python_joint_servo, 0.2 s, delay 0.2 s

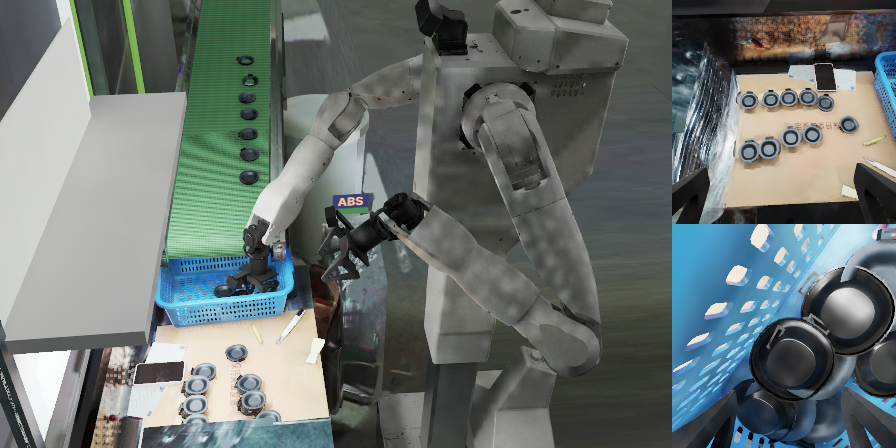R joints -55 -34 98 69 -72 -49 -1, 564 -156 60, 5 9 -99, 66 -75 -3, 65. L joints -24 34 -1 -151 70 54 -59, 383 241 474, 79 1 -61, 1 -100 -1, 89. Torso joints -106. Base. Head -6 61. Camera 437 1464 1418, -5 -82 -56, -100 6 0
right.servo_j([-0.952, -0.598, 1.712, 1.207, -1.261, -0.852, -0.022])
right.gripper.move(0.065)
left.servo_j([-0.417, 0.597, -0.019, -2.633, 1.229, 0.947, -1.038])
left.gripper.move(0.089)
torso.move(-0.106)
base.move(0.000, 0.000, 0.000)
head.move(-0.100, 1.057)

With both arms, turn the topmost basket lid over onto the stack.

right.servo_j([-0.925, -0.596, 1.688, 1.190, -1.234, -0.856, -0.006])
head.move(-0.100, 1.058)
